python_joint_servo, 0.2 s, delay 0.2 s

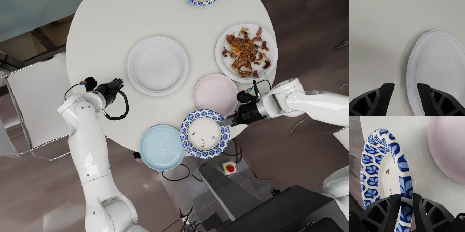R joints -100 -19 69 -125 122 43 -19, 269 -98 105, 12 71 -70, 5 -70 -71, 8. L joints 41 -59 -47 -57 -100 59 21, 597 162 87, 35 -46 -81, 2 -87 50, 26. Camera 305 84 971, 8 -5 -100, -50 -86 0
right.servo_j([-1.754, -0.328, 1.209, -2.178, 2.126, 0.748, -0.335])
right.gripper.move(0.008)
left.servo_j([0.715, -1.023, -0.821, -0.996, -1.745, 1.037, 0.361])
left.gripper.move(0.026)

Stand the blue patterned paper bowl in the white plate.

right.servo_j([-1.685, -0.383, 1.186, -2.142, 2.154, 0.776, -0.389])
right.gripper.move(0.006)
